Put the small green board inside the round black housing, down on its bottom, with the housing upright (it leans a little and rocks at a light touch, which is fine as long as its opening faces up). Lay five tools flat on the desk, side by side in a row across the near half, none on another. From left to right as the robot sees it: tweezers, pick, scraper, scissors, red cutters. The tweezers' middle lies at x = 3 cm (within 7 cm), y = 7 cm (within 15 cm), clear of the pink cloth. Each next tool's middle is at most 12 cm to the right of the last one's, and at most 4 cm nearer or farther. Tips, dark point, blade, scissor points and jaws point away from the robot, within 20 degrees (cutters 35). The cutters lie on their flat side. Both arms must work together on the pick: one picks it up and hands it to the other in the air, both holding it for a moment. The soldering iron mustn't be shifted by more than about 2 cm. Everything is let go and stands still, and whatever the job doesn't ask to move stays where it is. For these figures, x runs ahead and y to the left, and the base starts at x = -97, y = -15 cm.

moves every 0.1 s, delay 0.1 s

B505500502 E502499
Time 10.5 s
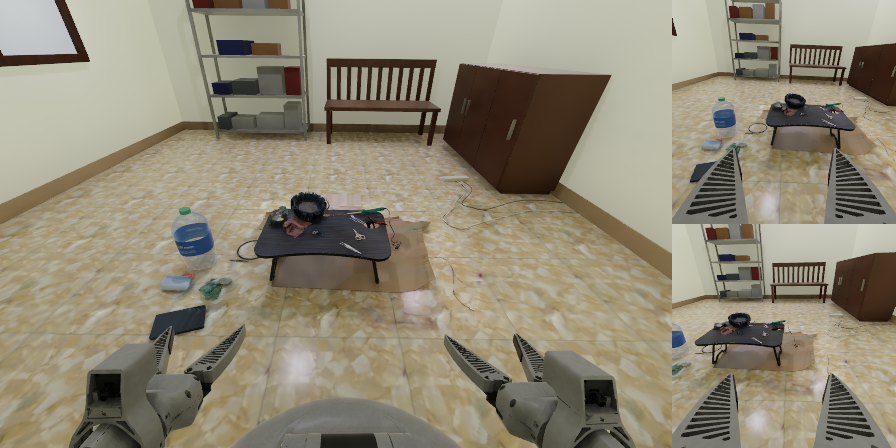C533 R569611328498536593600501502119e555559168 L446606330500532595600497501119e444557166 E500533

B510500504
B515499505
B519499506
B521499506
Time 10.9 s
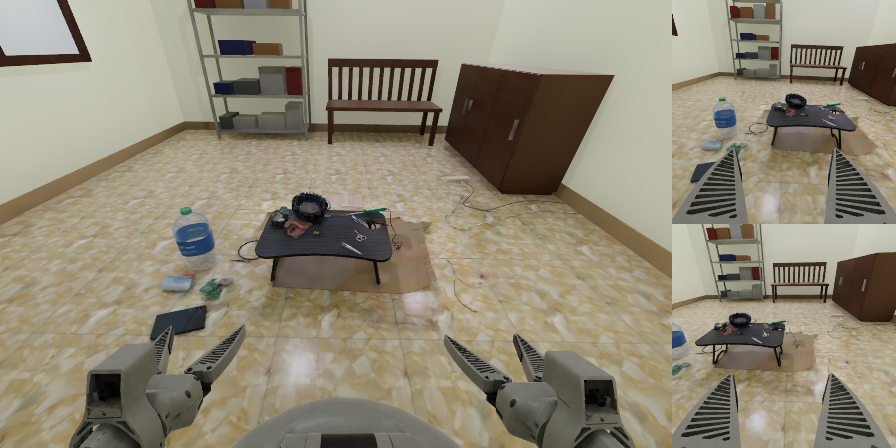C533 R566617324498536593600501502119e552565164 L443613327500532595600497501119e441563162 E500533

B521499506
B522499506
B522499506
B522498506
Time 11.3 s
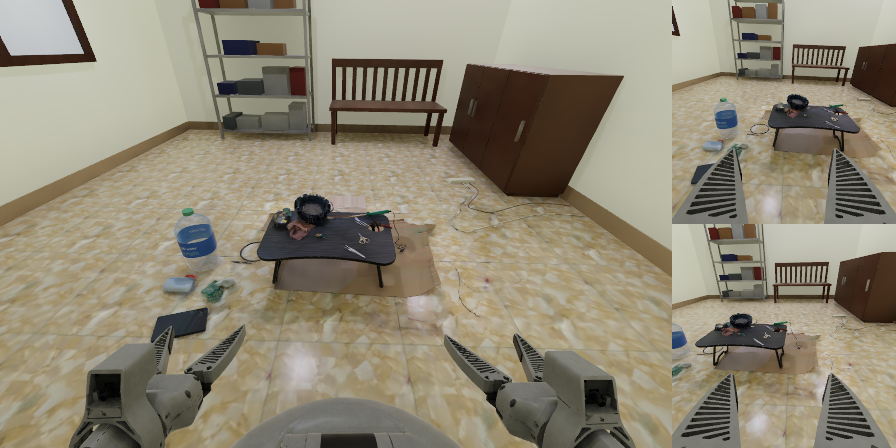C533 R566613327498536593600501502119e552561166 L443609329500532595600497501119e441560164 E500533

B522498506
B522498506
B521498506
B521498507
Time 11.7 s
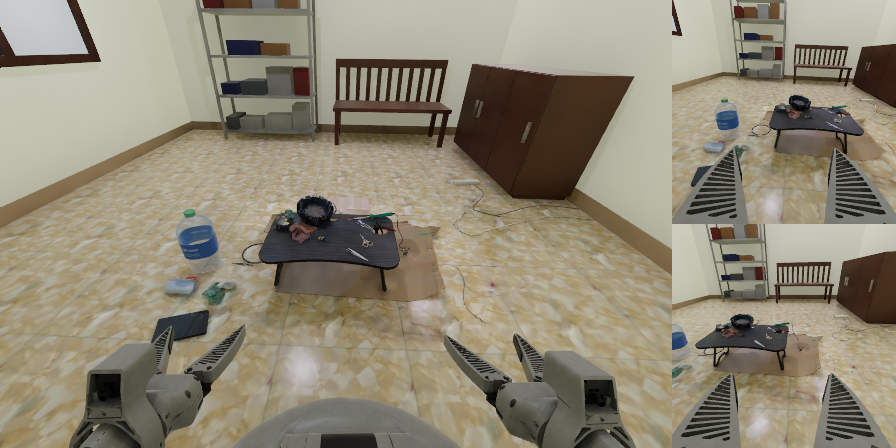C533 R568612327498536593600501502119e553560166 L445608329500532595600497501119e442558164 E500533

B521498507
B522498506
B522498506
B522498506
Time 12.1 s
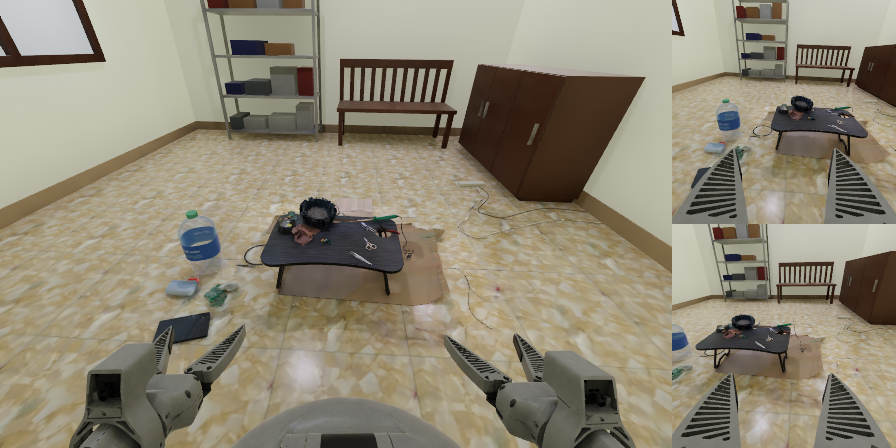C533 R564614323498536593600501502119e550562162 L441610325500532595600497501119e439561160 E500533

B522498506
B522498507
B522498506
B522498506
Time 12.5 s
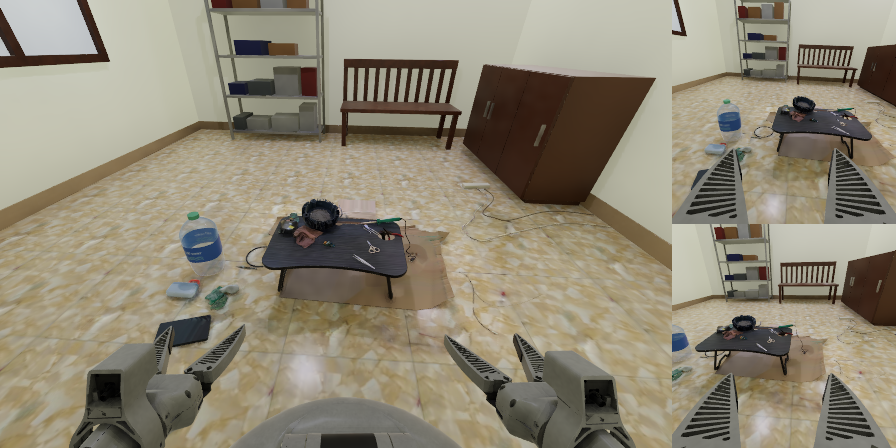C533 R568618326497536593600501502119e554566165 L445614327499532595600497501119e444565162 E500533

B522498506
B522498507
B522498506
B521499506
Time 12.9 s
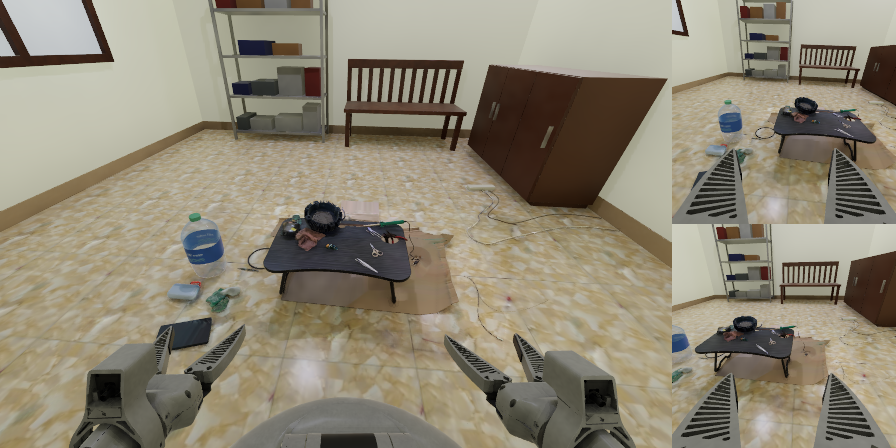C533 R568614327497536593600501502119e555562167 L445610329499532595600497501119e444561164 E500533

B521499506
B521499506
B522499507
B522499507
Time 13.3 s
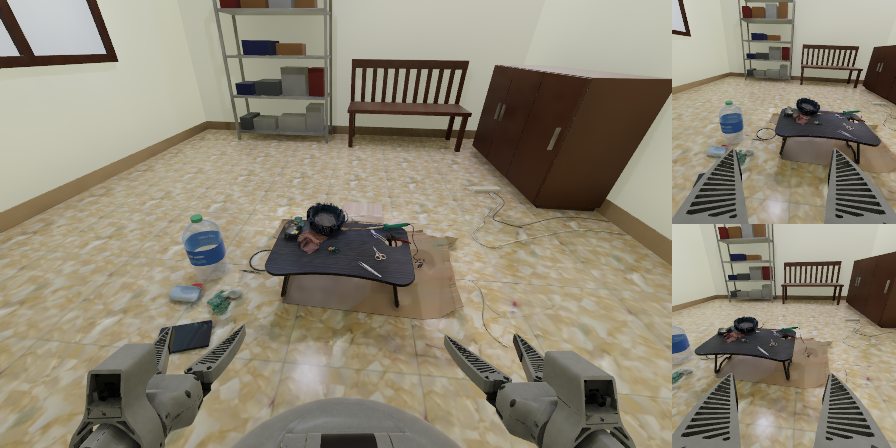C533 R568616323498536593600501501119e552564163 L444612327501532595600497500119e441563162 E500533

B522499506
B522499506
B522500506
B522500506
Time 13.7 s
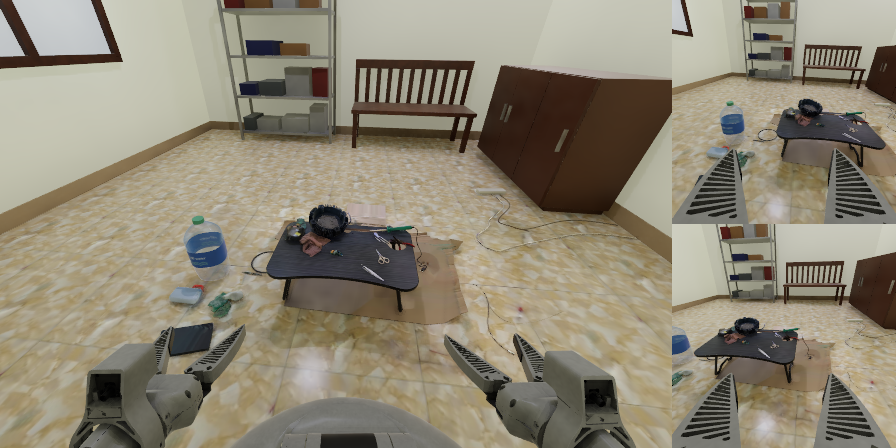C533 R564611324498536593600501502119e550558164 L441606327500532595600497501119e439557162 E500533

B522500506
B522501506
B522501506
B522501507
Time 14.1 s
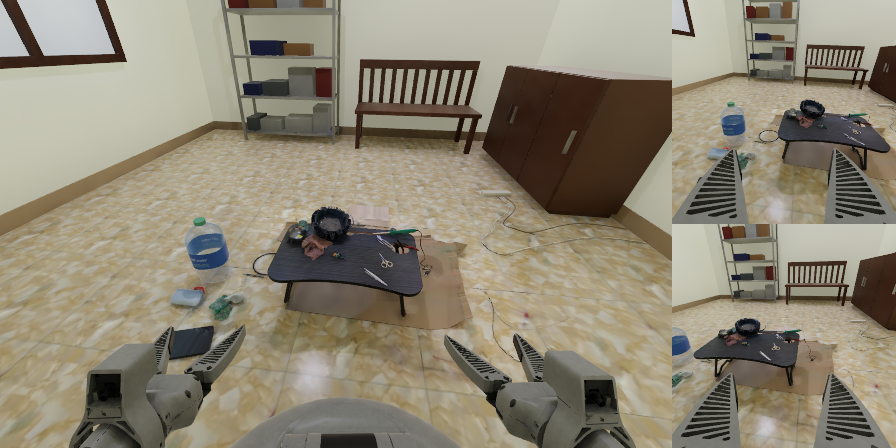C532 R564614332497536593600501503119e550561172 L440609334499532595600497502119e440560169 E500533

B522501507
B522501507
B522501506
B522501506
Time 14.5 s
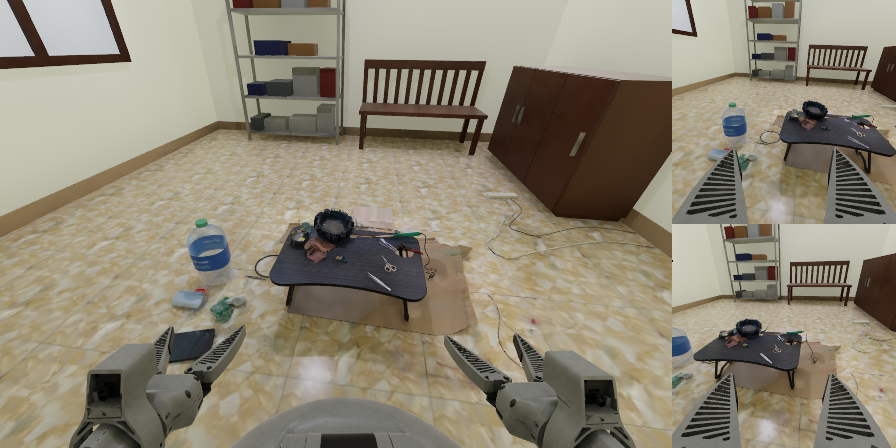C533 R567613326498536593600501501119e551561165 L444609329501532595600497500119e441559164 E500533

B522501506
B522501506
B522501506
B522502506
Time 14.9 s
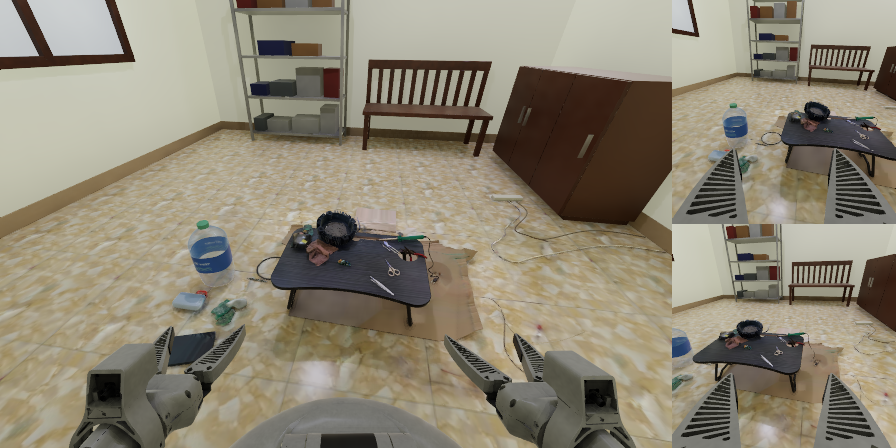C533 R567615328498536593600501502119e552563167 L444611331500532595600497501119e441562166 E500533

B522502506
B522502507
B522501507
B522501506
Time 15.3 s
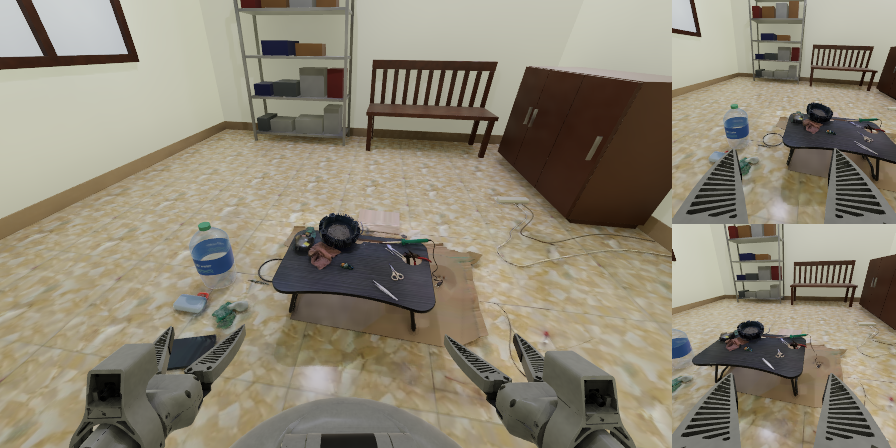C533 R566612327497536593600501502119e553560167 L443608329499532595600497501119e442559164 E500533

B522501506
B522501506
B522501506
B522501506
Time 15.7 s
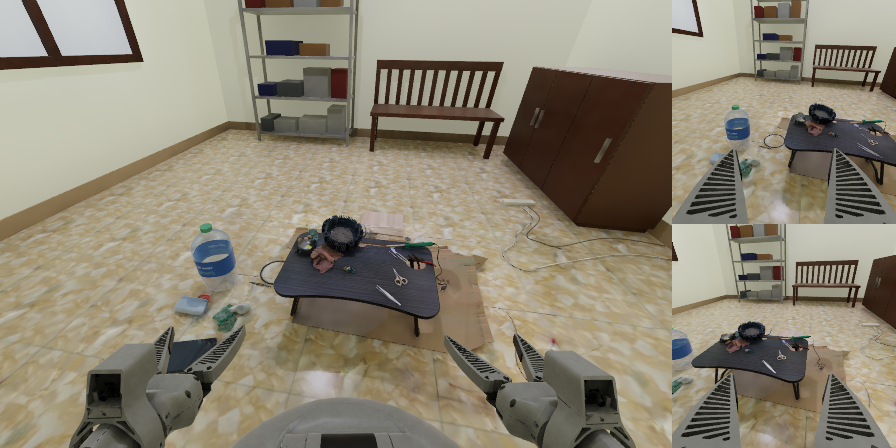C533 R565617325498536593600501502119e551564165 L442612327500532595600497501119e440563162 E500533

B522501507
B522501506
B522501506
B522501506
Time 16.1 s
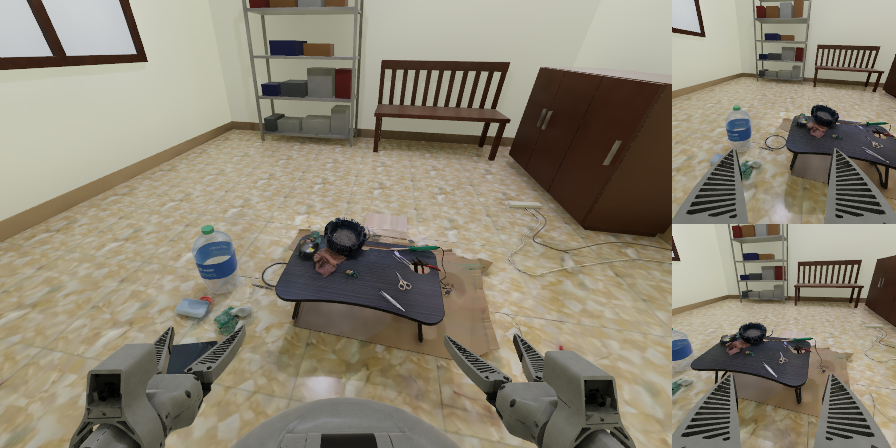C533 R566612329497536593600501503119e553560168 L442608329499532595600497502119e442559164 E500533

B522502506
B523502507
B523502507
B523501507
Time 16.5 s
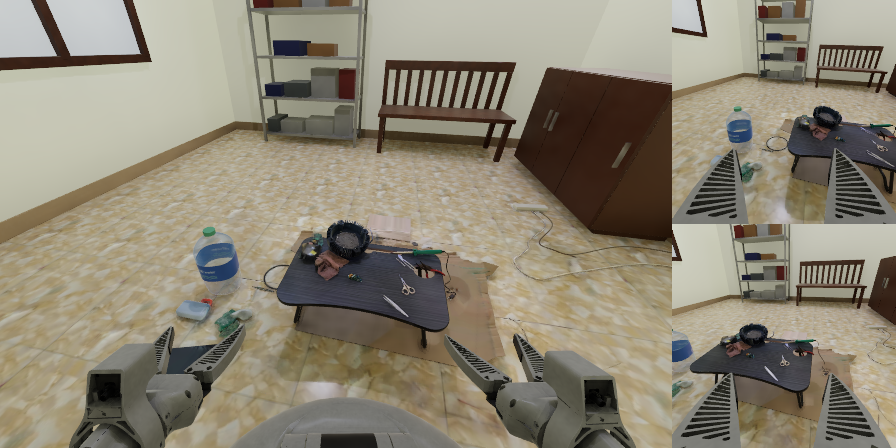C533 R568613329498536593600501502119e553561168 L444609331500532595600497501119e443560166 E500533

B522501506
B522501506
B522501506
B522501506
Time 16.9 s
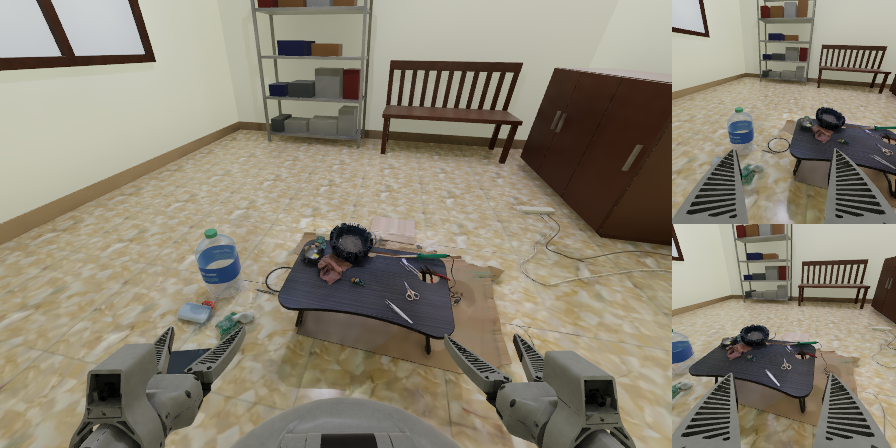C533 R566612328497536593600501502119e552560168 L442608330499532595600497501119e441559165 E500533

B522501506
B522501506
B522501506
B522501506
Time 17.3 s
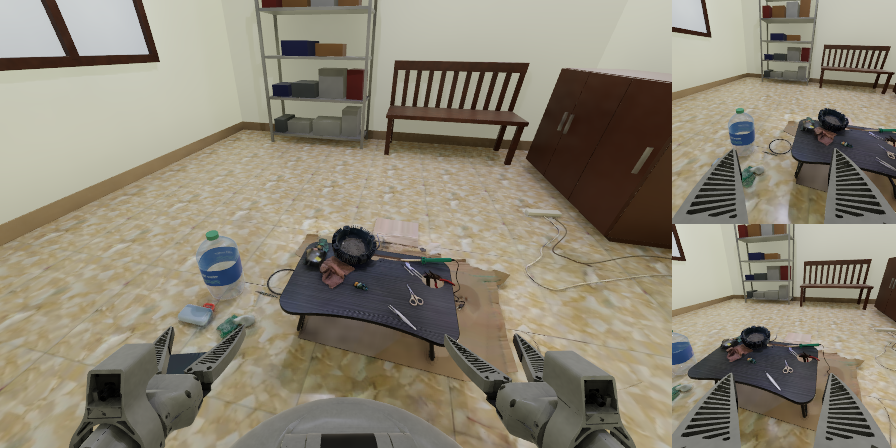C533 R567615327498536593600501502119e552563167 L443611329500532595600497501119e442561164 E500533

B522501506
B522501506
B523501506
B523501507
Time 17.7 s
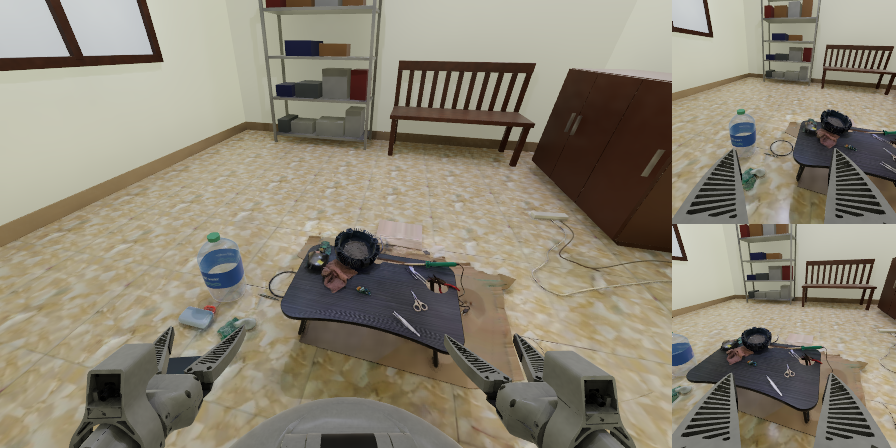C533 R566610331498536593600501502119e552558170 L443606333500532595600497501119e441557168 E500533

B523501507
B523501506
B522501506
B522501506
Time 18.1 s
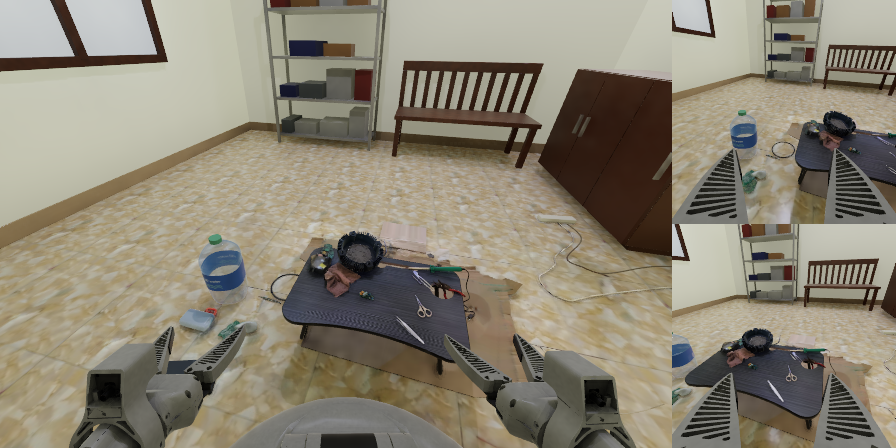C533 R570611325498536593600501502119e556559165 L447606328500532595600497501119e445557163 E500533

B522501506
B522501506
B522501506
B522501506
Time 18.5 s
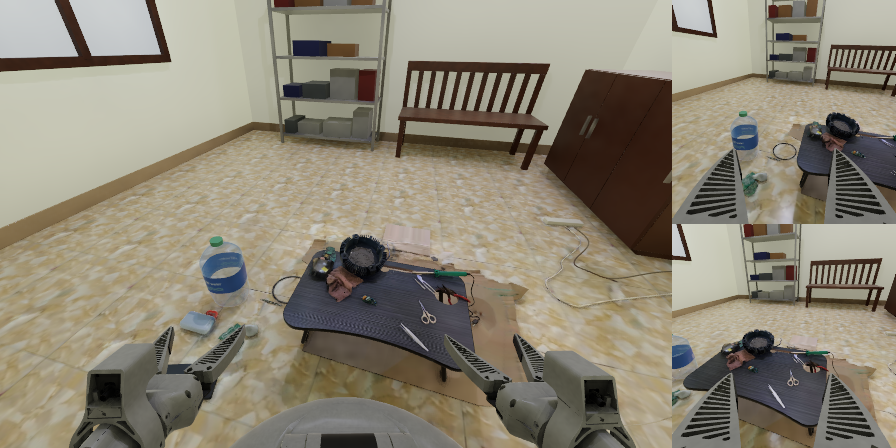C533 R566613329498536593600501502119e551561169 L443609332500532595600497501119e440560167 E500533

B522501507
B522502507
B523502507
B523501506
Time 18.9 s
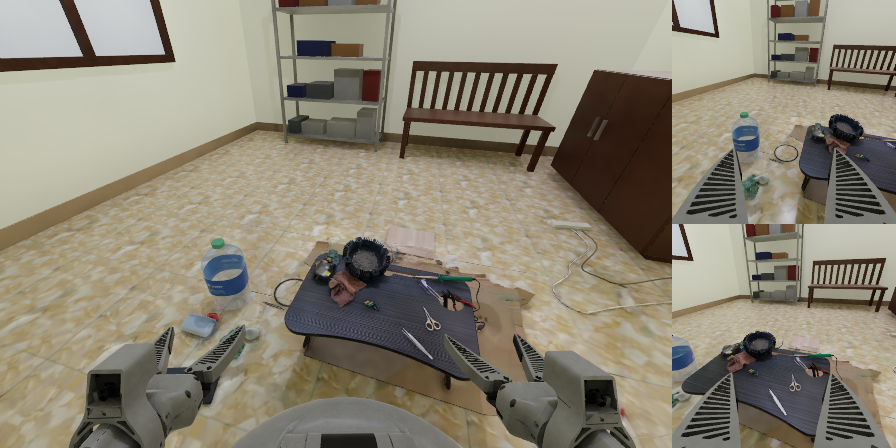C533 R568612327498536593600501502119e553560166 L445607329500532595600497501119e443558164 E500533

B523501506
B523501506
B522501506
B522501506
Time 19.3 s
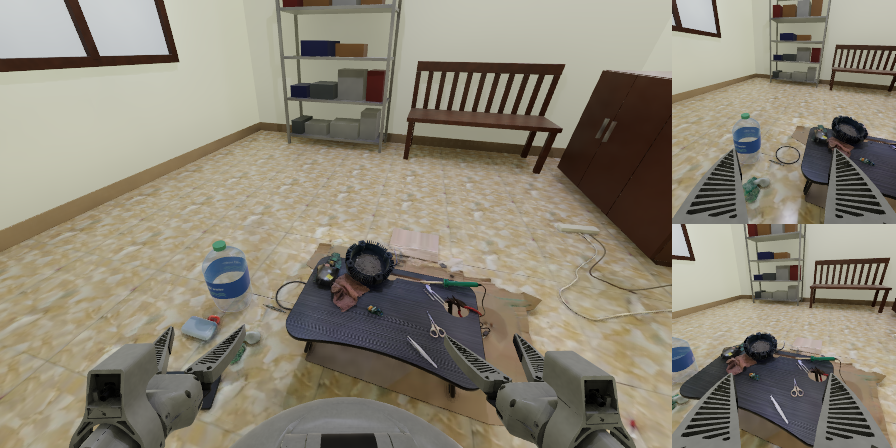C534 R566617323499536593600501500119e549565163 L443613328501532595600497499119e439563163 E500533

B522501506
B522501506
B522501506
B522501506
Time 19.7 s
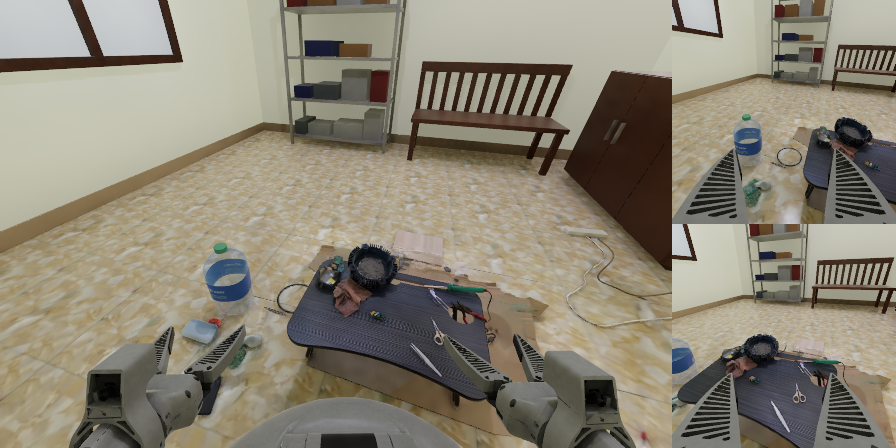C533 R567613327499536593600501500119e550560166 L444608331502532595600497499119e440559166 E500533

B523501507
B523501507
B523501506
B523501506
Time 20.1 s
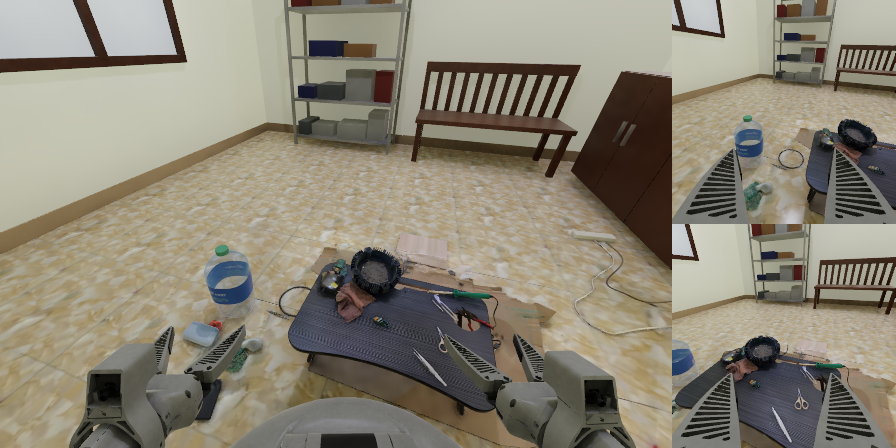C533 R569611329498536593600501502119e555559168 L446607331500532595600497501119e444558166 E500533

B522501506
B522501506
B522501506
B522501506
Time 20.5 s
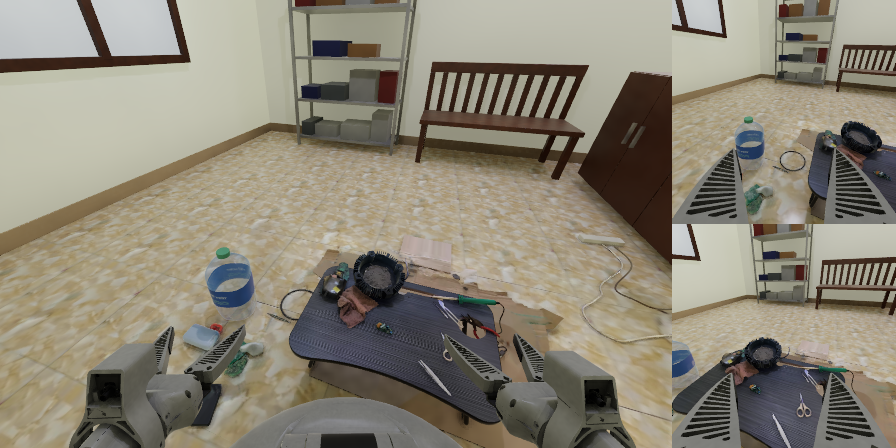C533 R564616324498536593600501502119e550564163 L441611326500532595600497501119e439562161 E500533

B522501506
B522501507
B523501507
B523501507
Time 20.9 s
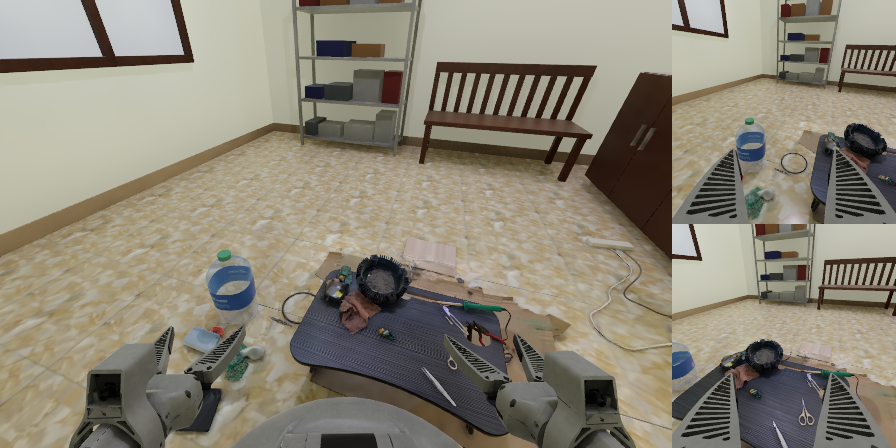C533 R568614327497536593600501503119e555562167 L445609328499532595600497502119e445560163 E500533

B523501506
B523501506
B522501506
B522501506
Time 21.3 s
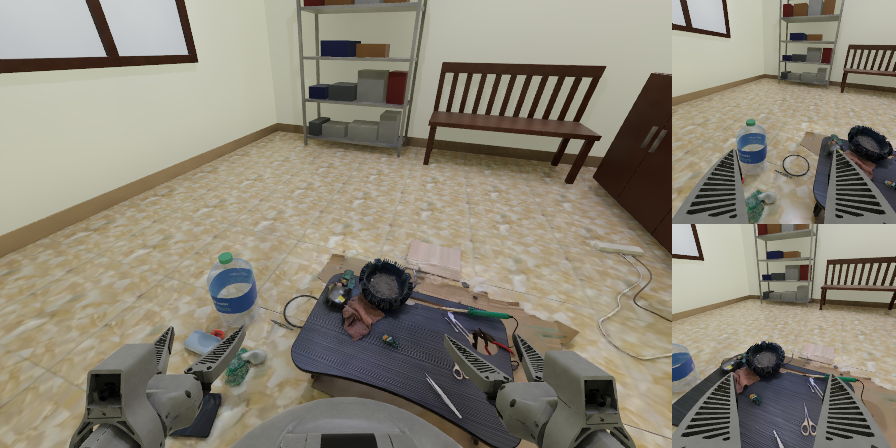C533 R570613326498536593600501502119e556561166 L447609329500532595600497501119e445559164 E500533

B522501506
B522501506
B522501506
B523501506
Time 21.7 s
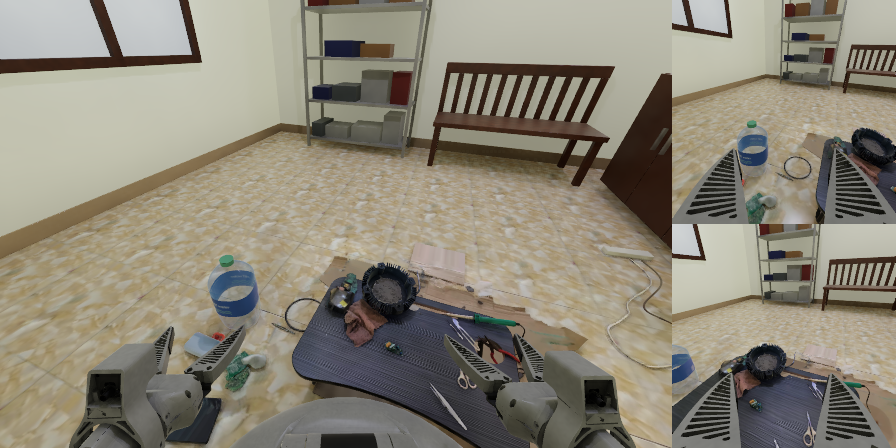C533 R567615324498536593600501502119e552563164 L444611327500532595600497500119e442562162 E500533

B518501505
B513501503
B508501502
hold
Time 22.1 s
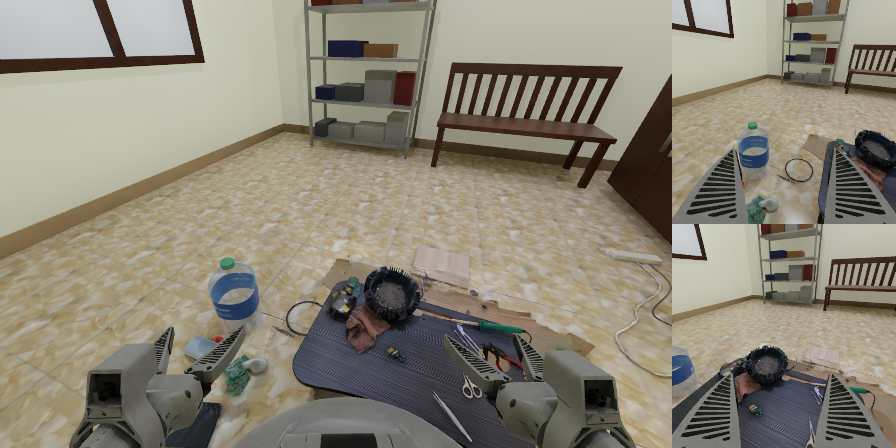C533 R567613327498536593600501501119e551561166 L443608330501532595600497500119e440559165 E500533

hold
hold
hold
R495513507494497500460
R489525513488493499460
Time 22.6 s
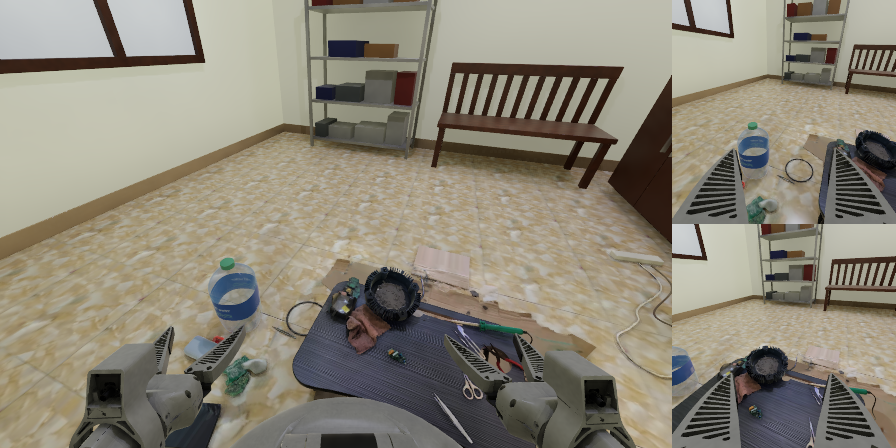C533 R567616326498538593600501502110e552565166 L444610329500532595600497500119e441561164 E500533

R490517514491494499460
R489515516492494499461
R487523517489492499470
R490516515491493499492
